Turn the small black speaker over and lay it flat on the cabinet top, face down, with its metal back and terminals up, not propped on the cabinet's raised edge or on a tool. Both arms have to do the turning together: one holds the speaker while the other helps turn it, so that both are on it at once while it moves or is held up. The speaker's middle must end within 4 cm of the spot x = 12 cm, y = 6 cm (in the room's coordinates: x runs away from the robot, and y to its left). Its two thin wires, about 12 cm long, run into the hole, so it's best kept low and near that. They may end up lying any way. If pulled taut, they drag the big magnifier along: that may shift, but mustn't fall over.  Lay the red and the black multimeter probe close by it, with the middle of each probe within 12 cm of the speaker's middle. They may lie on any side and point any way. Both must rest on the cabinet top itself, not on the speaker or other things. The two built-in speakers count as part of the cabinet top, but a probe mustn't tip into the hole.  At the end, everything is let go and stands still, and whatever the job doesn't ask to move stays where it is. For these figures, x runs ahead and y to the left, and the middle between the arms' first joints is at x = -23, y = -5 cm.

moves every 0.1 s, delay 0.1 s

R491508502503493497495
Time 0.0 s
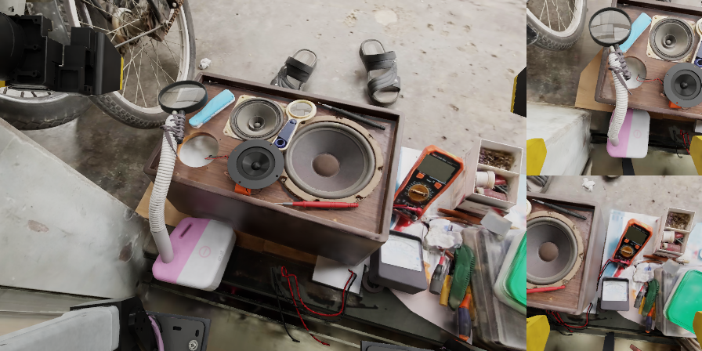C563 R577563301507588548599499488094 L441562318507587549599499487094

R482515503505486493495
R474520504508479490492
R472514507512476488495
R474511511515476487492
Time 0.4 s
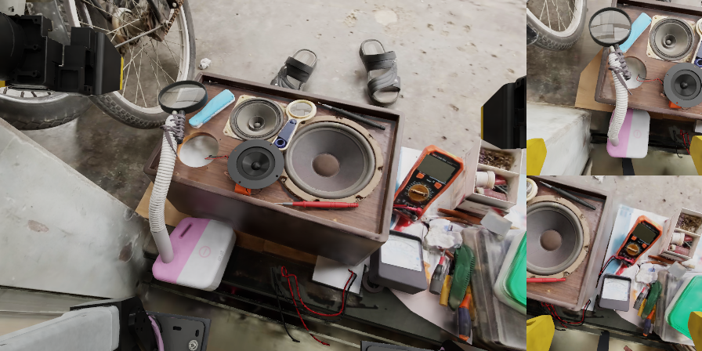C563 R570571300503587549600495504085 L441562318507587549599499487094

R474511513515476487494
R474511514515476487491
R474511514515476487494
R474511514516476487492
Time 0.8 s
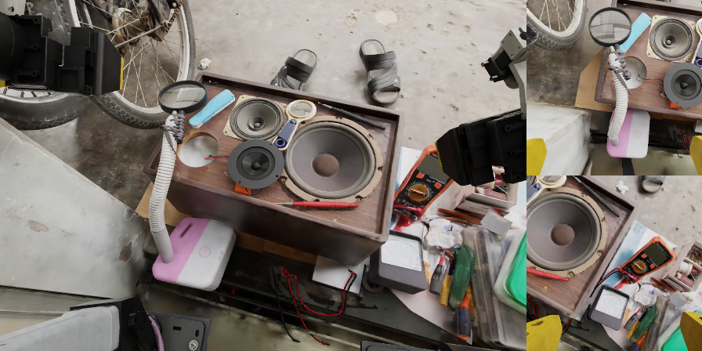C563 R560579301497582557595483528075 L441562318507587549599499487094

R474511514516476487495
R473510514516476488492
R473509515516476488495
R472510515516475488492
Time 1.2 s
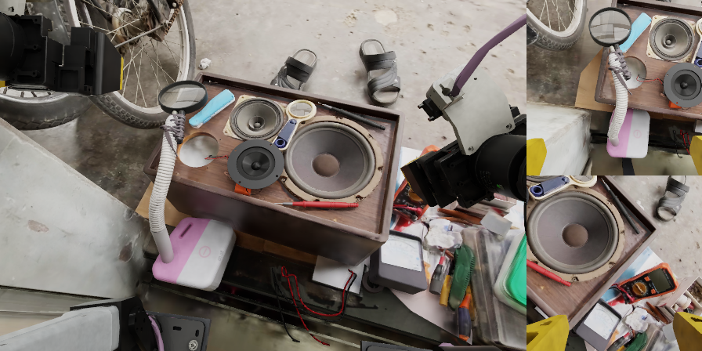C563 R552587303491577563582470548066 L441562318507587549599499487094

R471510514516475488494
R471510513516475488492
R470509513516475489494
R469508513516475489492
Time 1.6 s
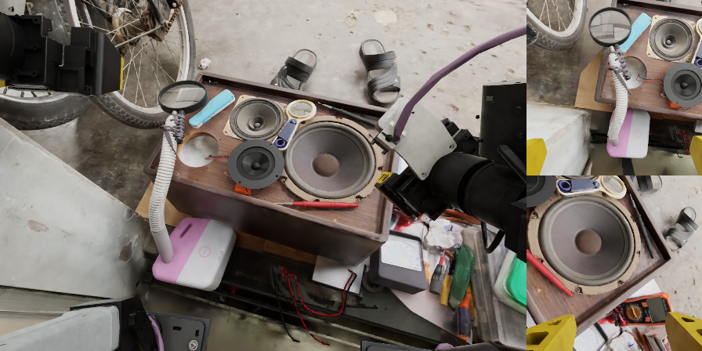C563 R543595305483573566564457564056 L441562318507587548599499487094

R468508512517475489494
R467509512516474490492
R467511512515474490495
R466512512515473490492
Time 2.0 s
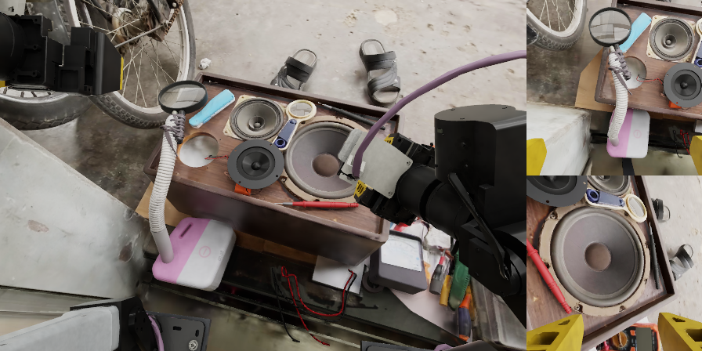C563 R535602306474569568542445572046 L441562318507587548599499487094

R464512511515473491494
R464512510515473491492
R464511510515473491495
R464510510516472491492
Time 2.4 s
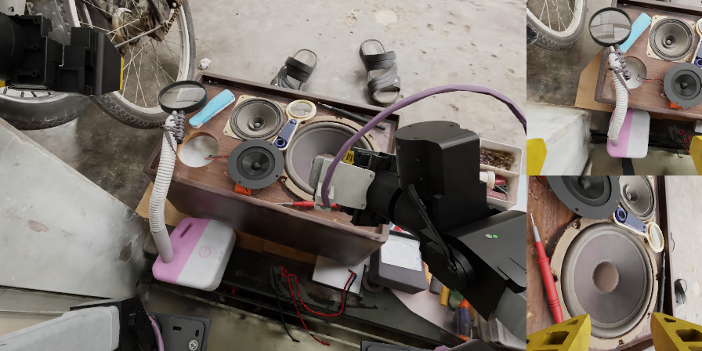C563 R526610308465567565517436575037 L441562318507587548599499487094

R464511509516472492494
R465511509515472492492
R466511509515472492494
R468510509515472492500
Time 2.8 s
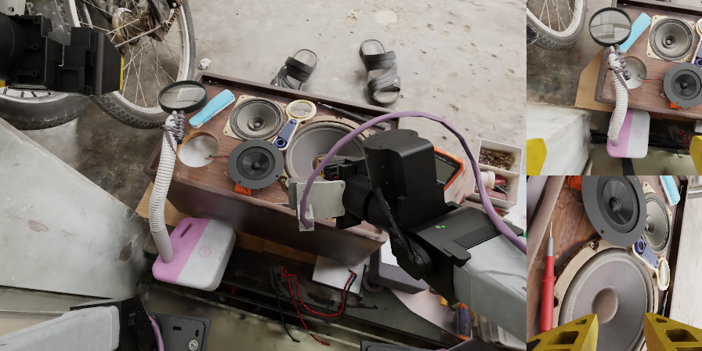C563 R517617310455566561491429570027 L441562318507587548599499487094

R471509509515472492500
R478503507512478495500
R480501507512480496500
R481498508511480497500
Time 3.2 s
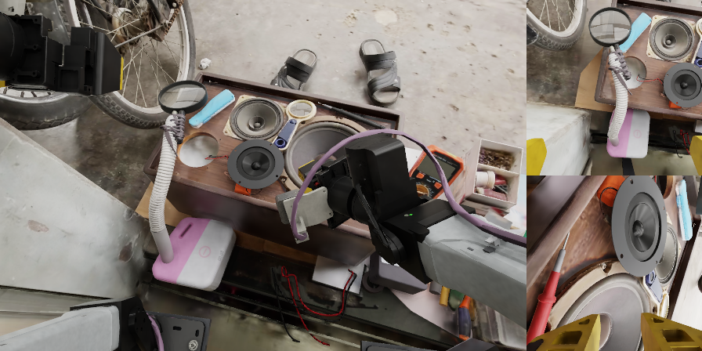C563 R512623312448565555471426560026 L441562318507587548599499487094

R481499510511481497500
R484496509509485498500
R486494508508487499500
R487494508507488499500
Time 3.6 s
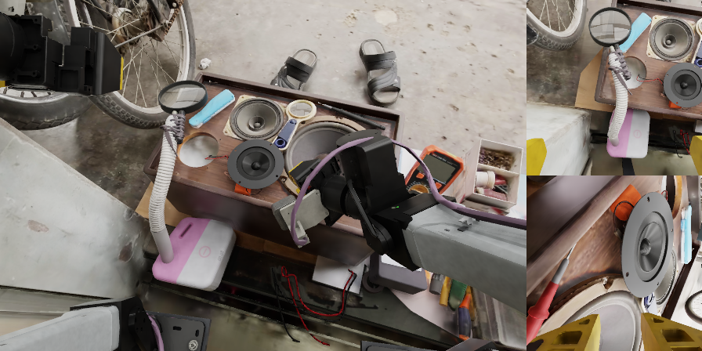C563 R509626313444565551459425551026 L441562318507587549599499487094

R488496508507488499500
R488499507506488498500
R489499506506488498500
R490498506506490499500
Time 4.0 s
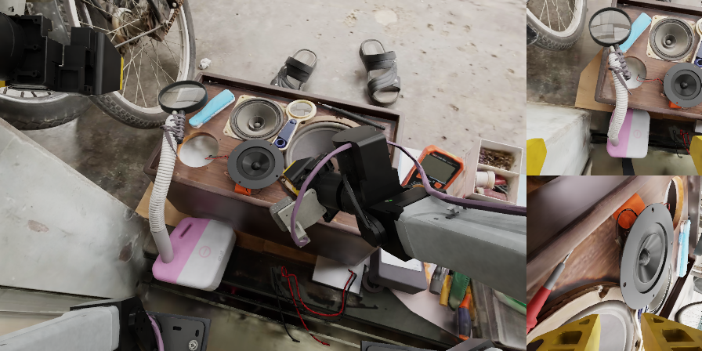C563 R506627314442565548452424544026 L441562318507587549599499487094

R492496505504492500500
R493495504503495501500
R494493504503496502500
R495494503502497502500
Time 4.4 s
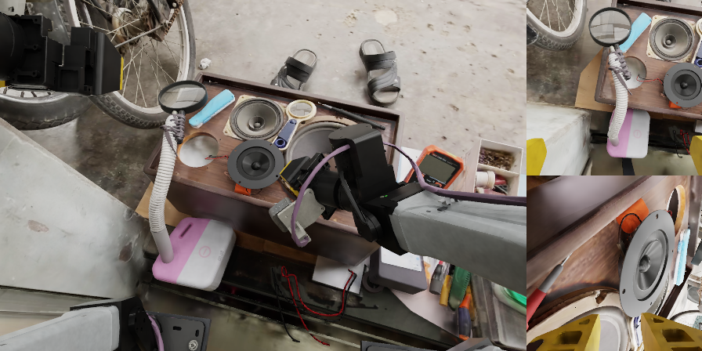C563 R505627315440565547449424540026 L441562318507587549599499487094

R495495503501497502500
R495495503501497502500
R496496503
R498498501
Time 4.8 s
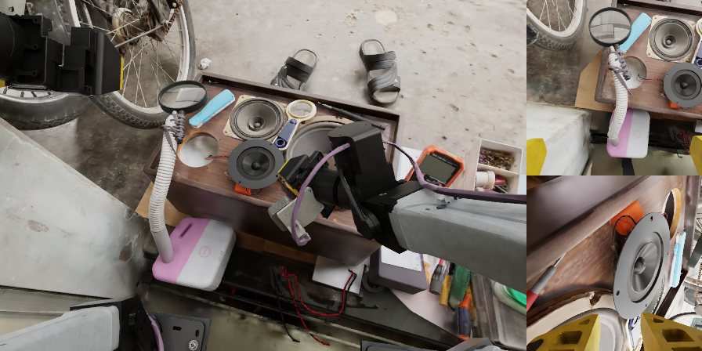C563 R504626315439564546449423538026 L441562318507587549599499487094

hold
hold
hold
R494507507
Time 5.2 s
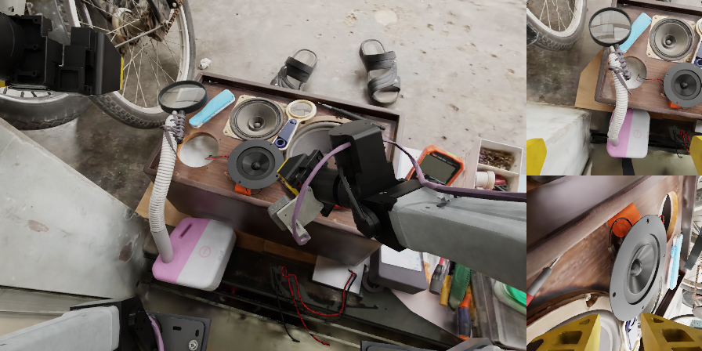C563 R504626315438564546449423538026 L441562318507587549599499487094

R488515514
R484517515
R484514513
R486507510
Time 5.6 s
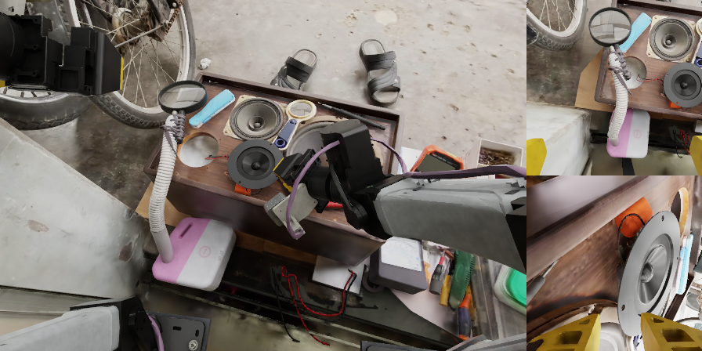C563 R501632319438565544448424538026 L441562318507587549599499487094

R489504510502503501500
R493501507502503500492
R496498504501503500492
R496493504500503500488
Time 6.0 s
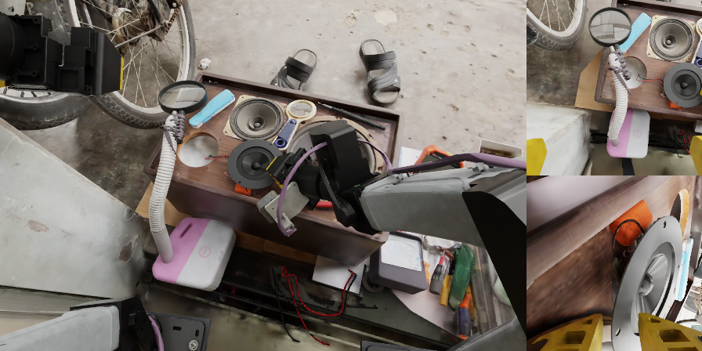C563 R498633321437563545449423537019 L441562318507587549599499487094

R496489504500503500492
R493483506500503500491
R490477508501502500494
R487475510501502500488
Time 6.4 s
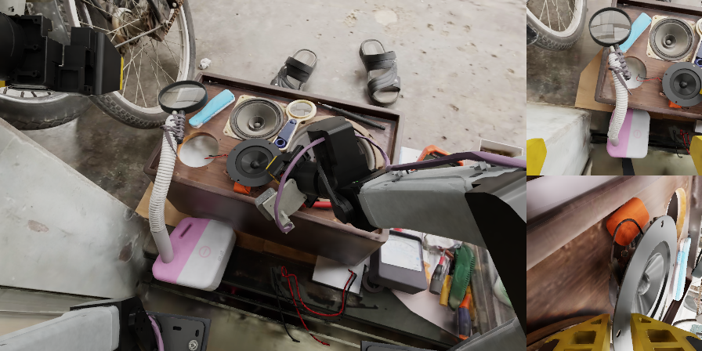C563 R497630323437563546449422537010 L441562318507587549599499487094

R486478509500502499490
R488486505497503498494
R496497499493504495500
R493493497489509500500 L507513498504503499500
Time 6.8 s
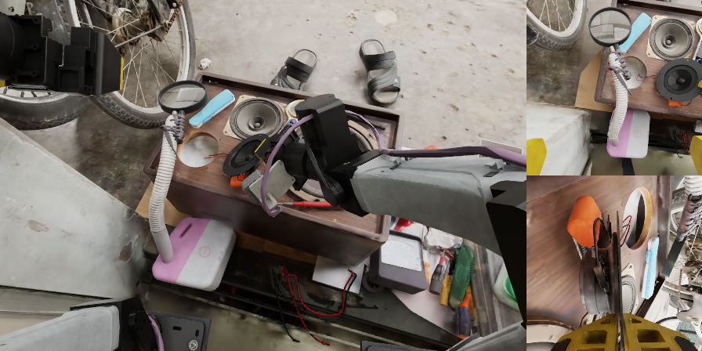C563 R492623327436561547450420534003 L441562318507587549599499487094

R488488495486513505500 L514526496509507497500
R489489494488512506498 L513523496508506497500
R485484492487513509498 L518517500513509496500
R481479491485513512498 L521516506518511496500
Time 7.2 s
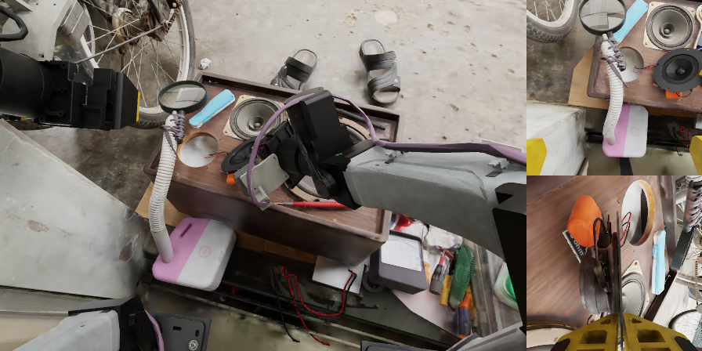C563 R491622328440565548456424548003 L443571315510585551599497484094

R482480491488510511498 L518517504514510496500
R484480492479520520498 L520517503515510496493
R489480496469533529498 L522515508518511495493
R492481498473529526498 L519514506514510496500
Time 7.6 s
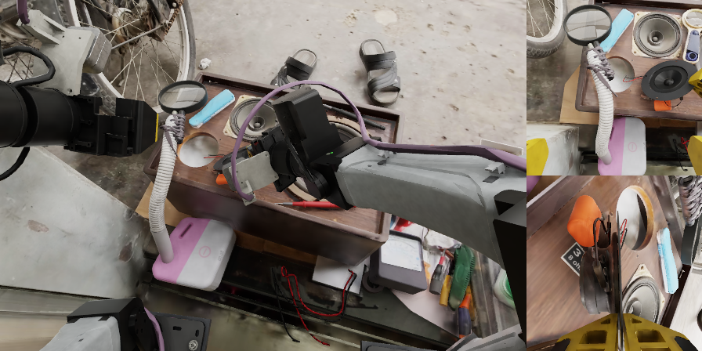C563 R488622326441567546476432569003 L448581313518579558597496476088

R493482497468534529498 L520516504515510496492
R493484497463539533498 L521516506518511495492
R494485496469532527498 L519515503514510496495
R494488495464536530498 L520515503515511496500
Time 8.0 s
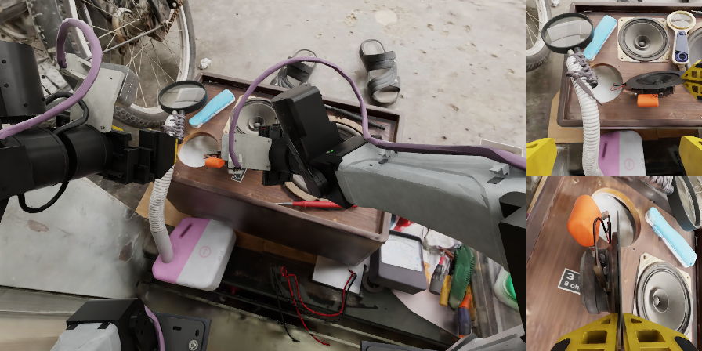C563 R488620327440565547518454587003 L453592311525573563595495468080

R495490494459540533498 L523514506518512495500
R495491493466532527498 L519513504515510496500
R497494493470520523498 L520515503515511496500
R499497494473509520498 L522513506518511495500
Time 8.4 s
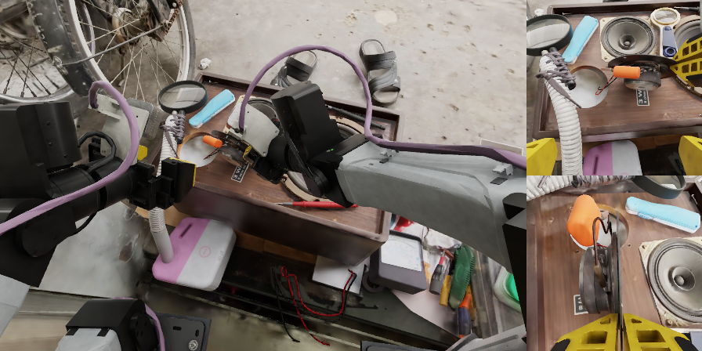C563 R488619327440564547553488584003 L458599311532566568592496461080

R500498495473502520498 L526522506518512495500
R500499497474499520498 L527523508517511495500
R496499495481498515498 L520506512515508496500
R494500492482496514498 L517500517513505496500
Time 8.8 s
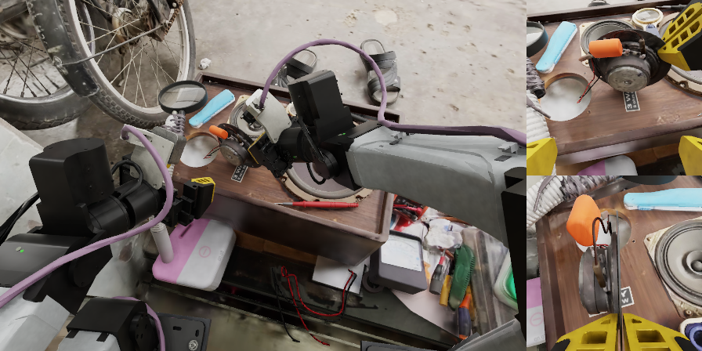C563 R490619329431562537557515581003 L464611310541558570587498451080

R494500491483496513498 L515499519511502497500
R494500492483495514498 L515506517508501497500
R494499491487496511498 L509504513506500498500
R494498491488496510498 L506499513506498498500
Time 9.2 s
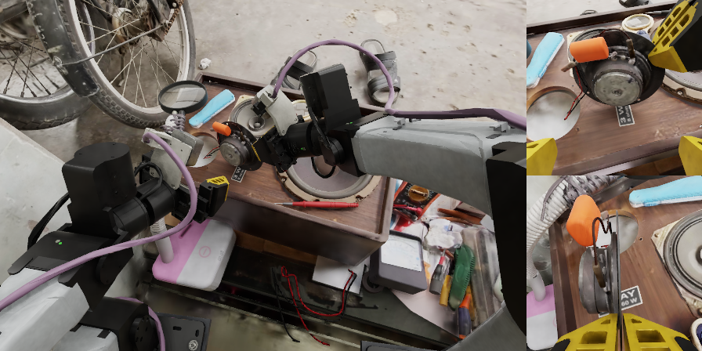C563 R491620329424559529554531578003 L469615314544556570585498448080

R495498491489496508498 L505496513507498498500
R494497492490496508498 L507499512505499498500
R494497493491497508498 L505503510504499498500
R494497493491497508498 L505502509503499498500
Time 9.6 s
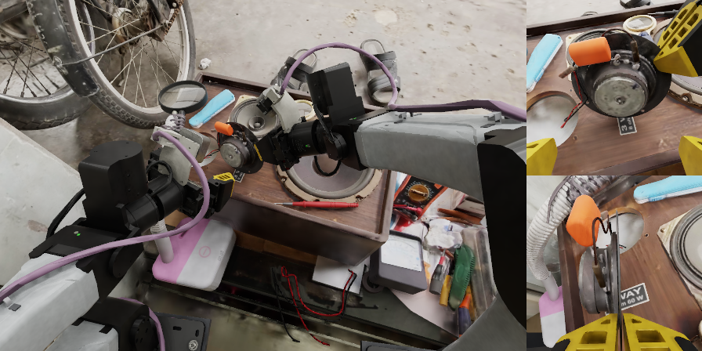C563 R491621329421557524551539576003 L470616317544554572586499448080

R495496494492497507498 L505501508504499498500
R495496495493497507498 L505501507504499498500
R495495495494496507498 L504501506503499498500
R494495495495496506498 L503500505503499499500
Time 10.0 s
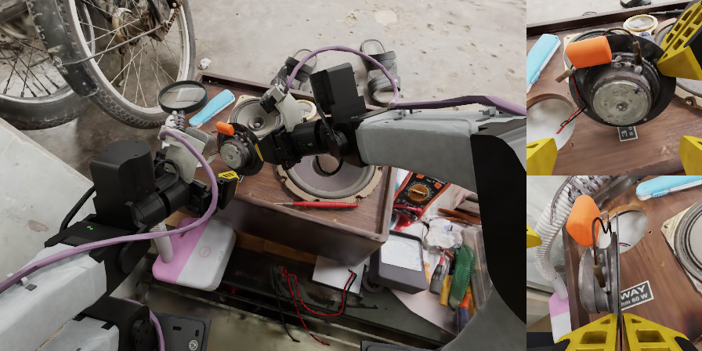C563 R491622329419555520549546574003 L471618318544553572586499448080

R494494495496497505498 L502498504503499499500
R493493494497497504498 L501497503503499499500
R494493495498497503498 L500497502
R494493495498497503498
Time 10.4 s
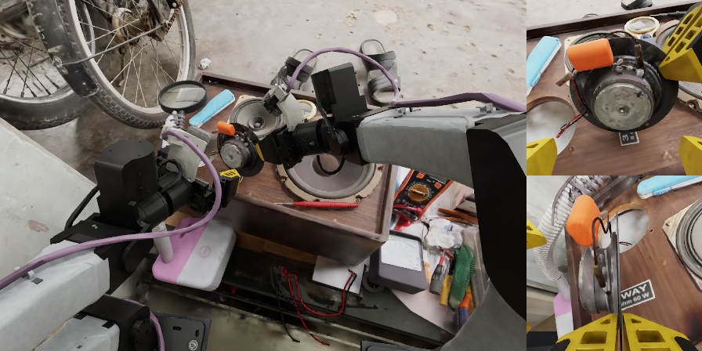C563 R491622328418554519549548573003 L472618319544552573586500449080

R495493496499498503498
R495493498500498503498
R495493500502499503498
R496493501502499502498
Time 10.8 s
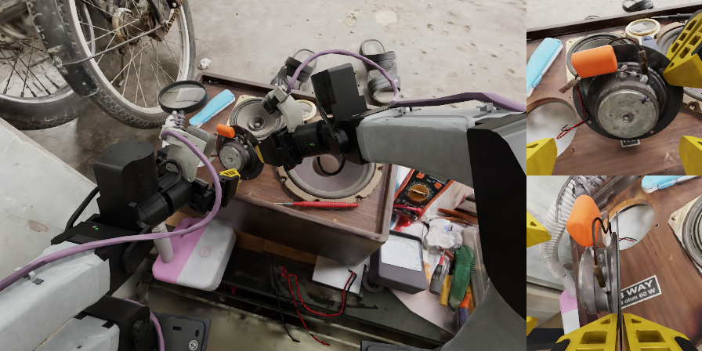C563 R491622327417554516547551572003 L472618319543551574586500449080

R496494502503499502498
R497494503503499501498
R498494503503500501498
R499495504503500501498
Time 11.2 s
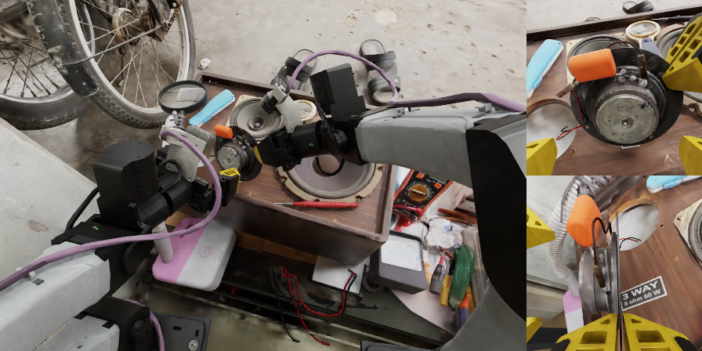C563 R490621327417553515546552572003 L472617320544551574586500449080

R500496503
R500497502
R500497501
R500498501
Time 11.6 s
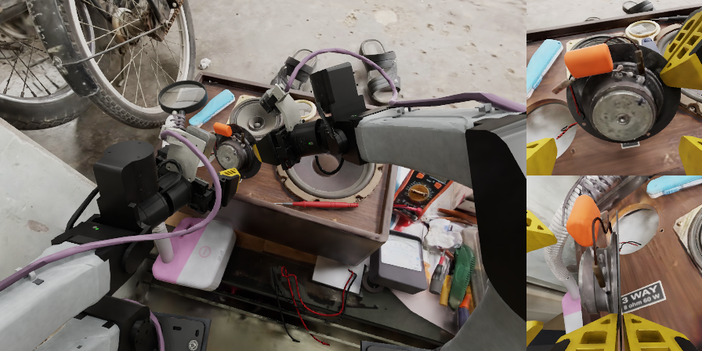C563 R490621327416552516546551573003 L472617320544551574586500449080

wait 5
L508508508
L515515515
L513513515
L509506518503499499500
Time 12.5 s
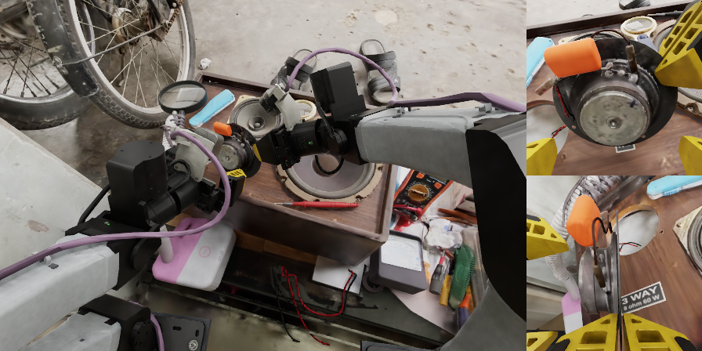C563 R490621328416552516546551573003 L475625320544557570585499447080

L508493524507498497500
L509493523507499497500
L508494521505499498500
L506488518506499498500
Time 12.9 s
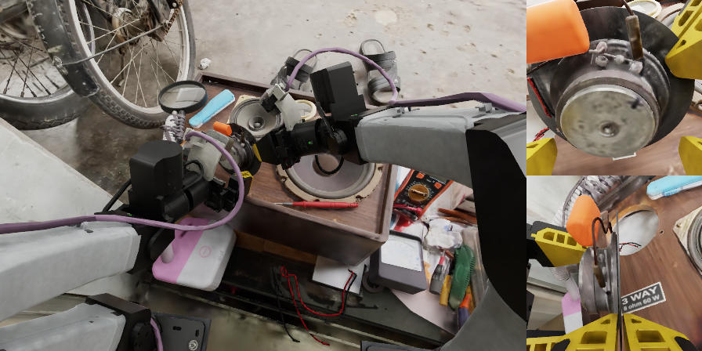C563 R490621328416552516546551573003 L477628324544555571586499448080

L505487515506499498500
L504489512504499498500
L502492509503499499500
L502493508
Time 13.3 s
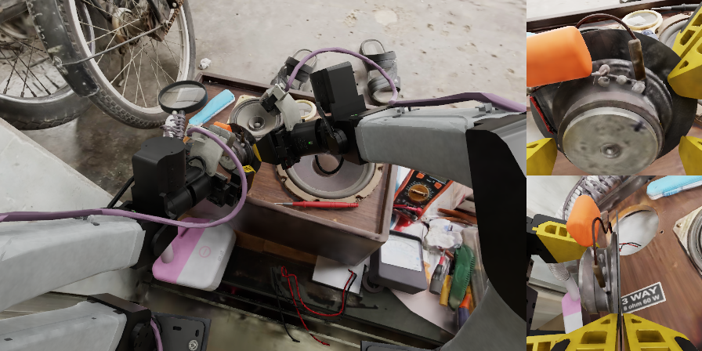C563 R490621328416552516546551573003 L477626325544553573586500449080

L502493508
L502494507502500499460
L501497504501500499460
L500499501500500499460
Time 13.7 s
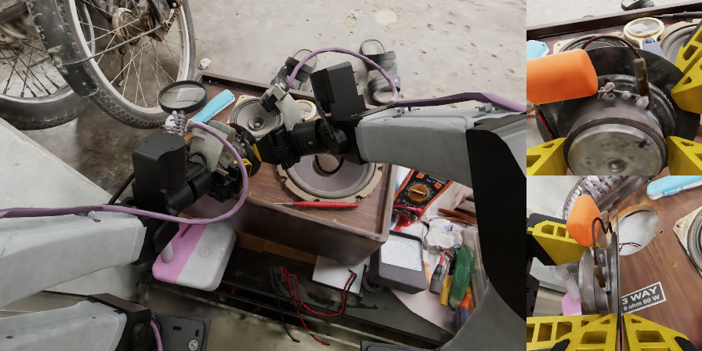C563 R490621328416552516546551573003 L478624327543551574586500449059

L501499500500500499460
L501499500500500499460
L501499500500500499460
R501500500498500501498 L501499500498500501490
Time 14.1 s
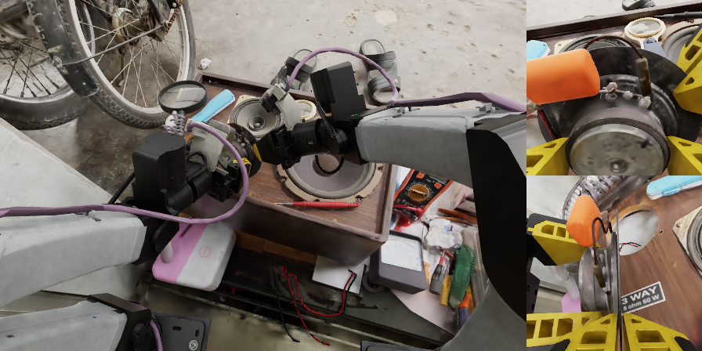C563 R490621328416552516546551573003 L478624327543551574586500449059

R501501500496500502498 L501500500496500502490
R502503501490500506498 L502500500490500505490
R502506500485499509498 L502502499485500508490
R501509499480499512498 L501505496480499511490
R500514496477498513498 L499509493477498513490
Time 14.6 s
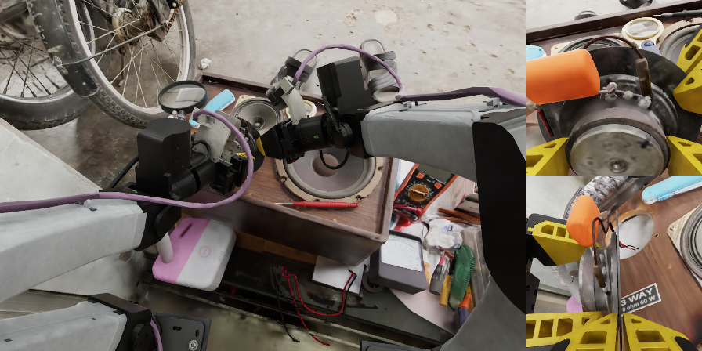C563 R492619330414548515544558568003 L480622330542559569585502447059

R498514493481497510498 L497511490480498510490
R498515493480497510498 L497511490480497510490
R498516493479497511498 L498511490479498510490
R499515493482498510498 L498511491482498509490
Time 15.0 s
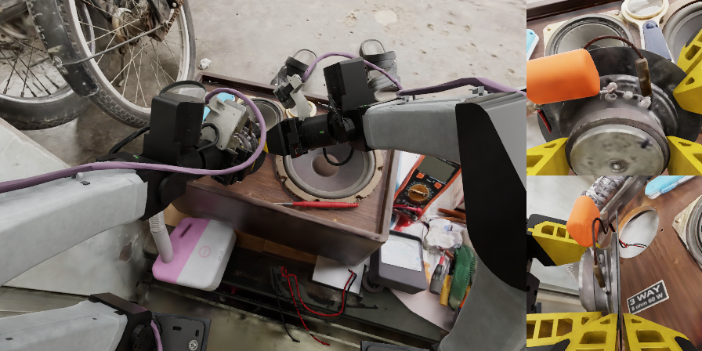C563 R493621331409541507537573557003 L480623330535574558585502447059

R499514493482498510498 L498511490482498509490
R498514493481497510498 L498510490482497510490
R498513493484497508498 L498509490484497508490
R497511493489497506498 L497509490489497505490
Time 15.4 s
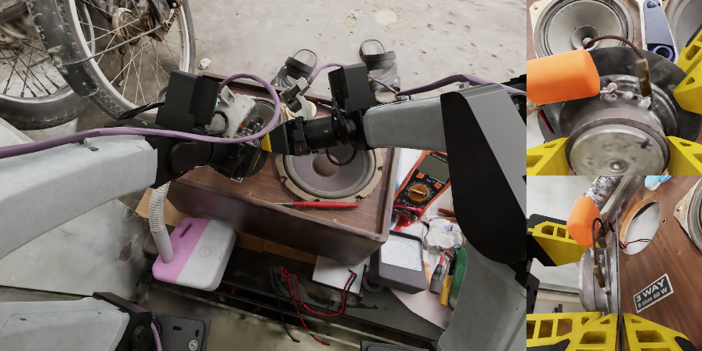C563 R494623331406534503531583546003 L481623330528584547585501447059

R496509491492497503498 L495508488492497503490
R496509492494498503498 L495508489494497502490
R496509492494498503498 L496508489494497502490
R496509492494498502498 L496508489494497502490
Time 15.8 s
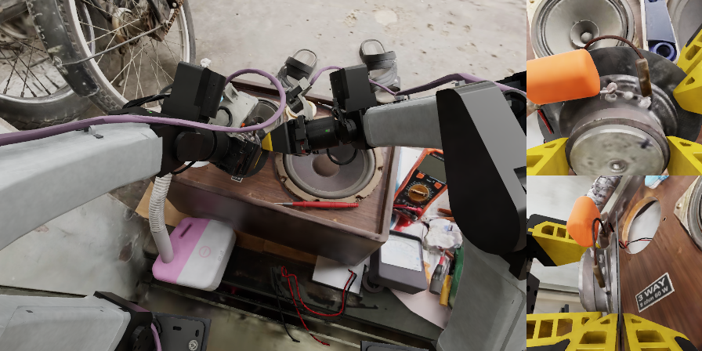C563 R494623331405532502530584545003 L481623330527585546585502447059

R497508492494498502498 L496508490494498501490
R498506493495499501498 L498506492495499500490
R500504495497500500498 L500504494497499500490
R501502497 L501503496
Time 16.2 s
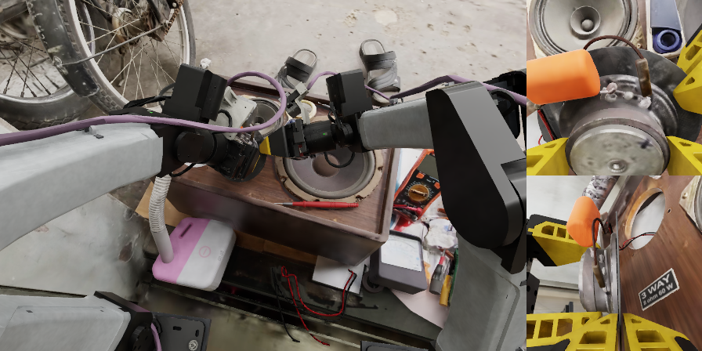C563 R492625329405531499527586542003 L480625328524587543586501449059

L501502498
hold
hold
R501500501500500500514
R501500501500500500513
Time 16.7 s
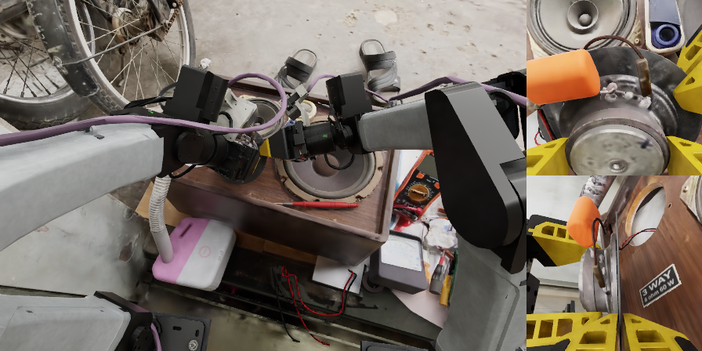C563 R492625329405530499527587541004 L480625327524587542587500450059

R506499501500500499510
R511501502 L500498503502504501490
R521496501 L500497503503504501490
R529492501 L500497503503504501490
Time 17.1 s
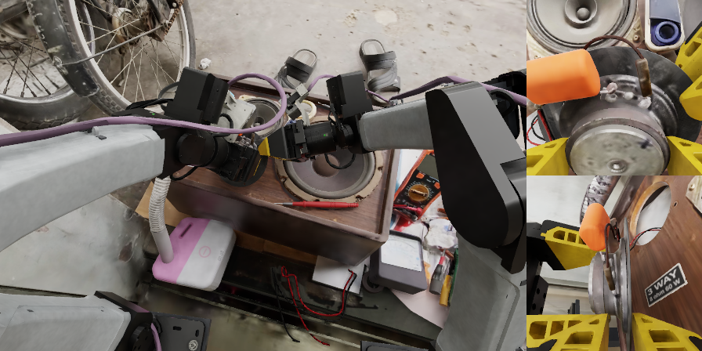C563 R493624328404528497525588540015 L480626326526588540587497451059

R535492505505499490513 L498499504498503505490
R536495507507497482513 L498500505493502508490
R534500506508494475508 L498499506489501510490
R535511499506493469500 L499494509489500510490
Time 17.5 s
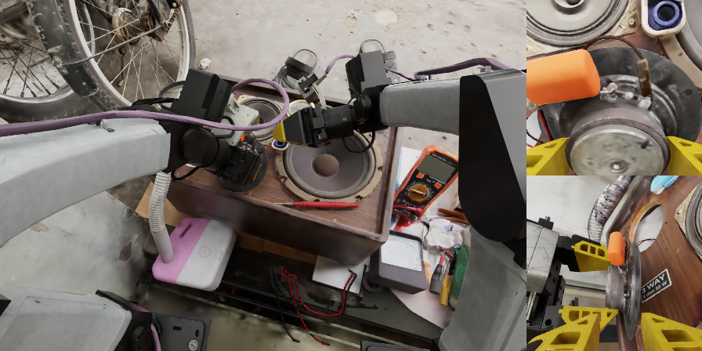C563 R501615335405532499528582550027 L480629325521593531586498449059

R538523493503493466500 L499492507488500510490
R542531491500493464500 L497495503487500510490
R544535491499493463500 L495498499485500511490
R545536493499492462500 L494499496484500512490
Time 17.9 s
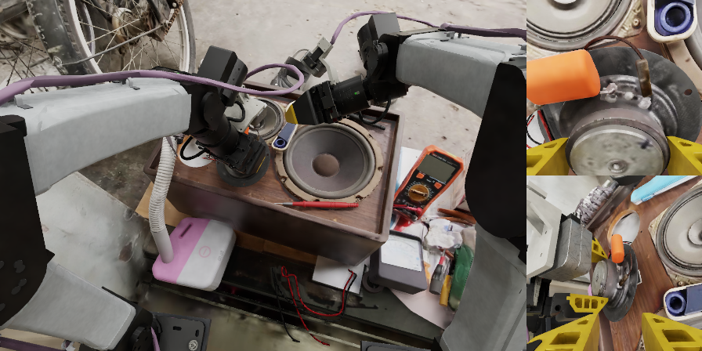C563 R509612340415553502542566562027 L481629328514597519586498449059

R546537492498492462500 L494499495483500513490
R547536493498492462500 L494498495483500513490
R549536493498492462500 L493497494487499510490
R551535494499492462500 L492498492492499507490
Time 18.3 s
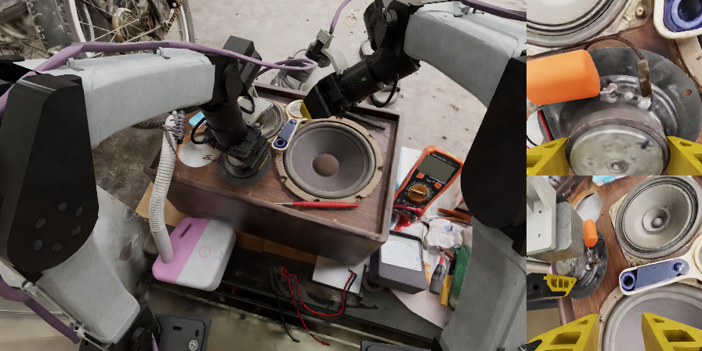C563 R517613344432573504554546570027 L482631330505600505585498448059

R552535494499492462500 L492498492495499505490
R553535495499492462500 L494499494496499504490
R553534496499491462500 L496502497497499503490
R553534496499491462500 L497505498498499503490
